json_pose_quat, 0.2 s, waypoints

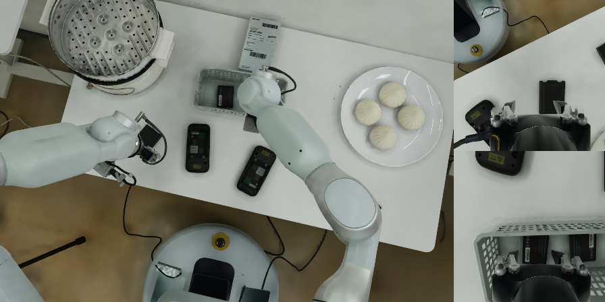R 639 -18 33, 21 0 -98, 1 100 0, 63. L 414 258 82, 6 -5 -100, 43 90 -2, 70. Camera 317 -4 1233, 12 3 -99, 22 -98 -1
{"right": {"position": [0.639, -0.018, 0.033], "rotation": [0.105, 0.005, 0.994, 0.000], "gripper": 0.063}, "left": {"position": [0.414, 0.258, 0.082], "rotation": [0.033, 0.219, 0.975, -0.018], "gripper": 0.070}}

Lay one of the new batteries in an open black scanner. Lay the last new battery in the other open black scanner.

{"right": {"position": [0.639, -0.019, 0.073], "rotation": [0.104, 0.005, 0.995, 0.003]}, "left": {"rotation": [0.039, 0.216, 0.975, -0.017], "gripper": 0.069}}
